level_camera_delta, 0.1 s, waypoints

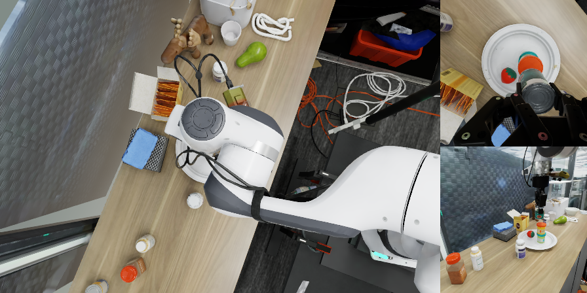R -25 854 121, 2 100 3, 37 2 -93, 44. Camera 1040, -1 99 13, 100 1 0

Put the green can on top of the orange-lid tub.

R512509503497498502460
